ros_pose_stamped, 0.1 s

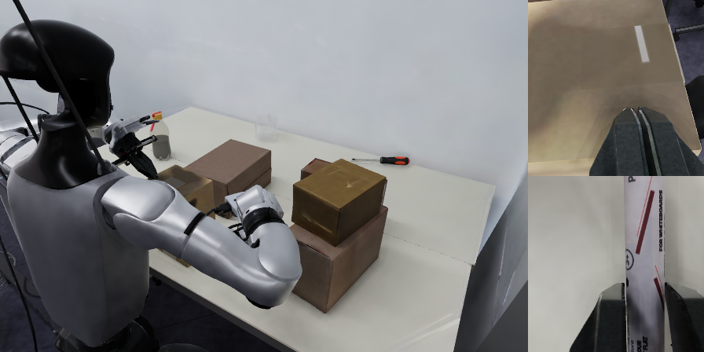R 224 -140 56, 22 46 -86, 89 -46 -1, 15. L 192 69 185, -10 -90 -43, -99 14 -6, 0. Camera -273 -499 595, 73 46 -51, 53 -85 1
right_pose: {position: {x: 0.2244, y: -0.1397, z: 0.0555}, orientation: {x: -0.823, y: -0.501, z: -0.224, w: 0.144}}
right_gripper: {position: 0.0145}
left_pose: {position: {x: 0.1916, y: 0.0694, z: 0.1853}, orientation: {x: 0.541, y: -0.650, z: 0.369, w: 0.386}}
left_gripper: {position: 0.0000}

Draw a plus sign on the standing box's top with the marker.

right_pose: {position: {x: 0.2190, y: -0.1435, z: 0.0404}, orientation: {x: -0.822, y: -0.521, z: -0.194, w: 0.125}}
right_gripper: {position: 0.0000}
left_pose: {position: {x: 0.1903, y: 0.0718, z: 0.1794}, orientation: {x: 0.551, y: -0.647, z: 0.359, w: 0.386}}
